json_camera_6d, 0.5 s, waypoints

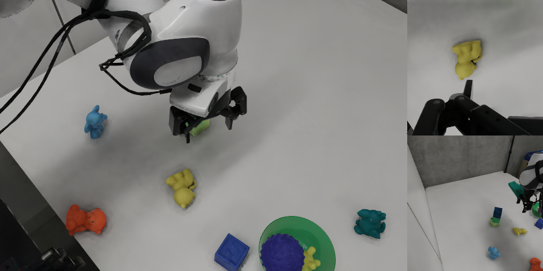R 8 -5 763, -1 55 83, 93 -29 21, 88. Camera 831, 0 -54 -84
{"arm": {"position": [0.008, -0.005, 0.763], "rotation": [-0.359, -0.779, 0.514, 0.933, -0.292, 0.209], "gripper": 0.088}}

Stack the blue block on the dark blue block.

{"arm": {"position": [0.061, 0.198, 0.719], "rotation": [-0.814, -0.492, 0.309, 0.581, -0.683, 0.442], "gripper": 0.088}}
